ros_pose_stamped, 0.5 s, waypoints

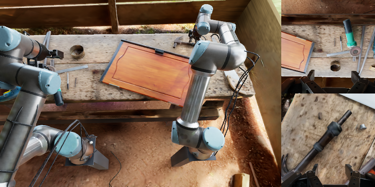R 769 -438 76, 0 0 -100, -91 -42 0, 66. L 372 424 420, 49 0 -87, 1 100 0, 88. Camera -194 25 1074, 47 -3 -88, -4 -100 1
right_pose: {position: {x: 0.7693, y: -0.4381, z: 0.0755}, orientation: {x: 0.843, y: -0.538, z: -0.002, w: 0.000}}
right_gripper: {position: 0.0662}
left_pose: {position: {x: 0.3716, y: 0.4238, z: 0.4196}, orientation: {x: 0.006, y: 0.967, z: 0.000, w: 0.255}}
left_gripper: {position: 0.0876}

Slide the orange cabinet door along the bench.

right_pose: {position: {x: 0.7366, y: -0.4407, z: 0.0791}, orientation: {x: 0.928, y: -0.374, z: 0.002, w: -0.002}}
right_gripper: {position: 0.0655}
